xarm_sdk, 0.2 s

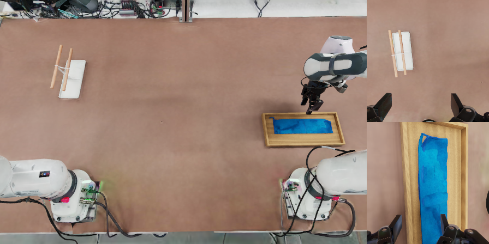R 343 -566 81, -44 -1 -90, -90 0 44, 60. L 522 489 495, -2 1 -100, -10 -99 0, 84. Camera -65 31 1049, 33 0 -94, -1 -100 0
right.set_servo_cartesian([342.7, -565.6, 81.0, 154.0, -0.7, -89.6])
right.set_gripper_position(606)
left.set_servo_cartesian([521.8, 488.7, 494.8, -179.7, 1.3, -5.8])
left.set_gripper_position(850)

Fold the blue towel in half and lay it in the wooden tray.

right.set_servo_cartesian([358.9, -563.9, 164.5, 166.0, -0.2, -89.7])
right.set_gripper_position(849)
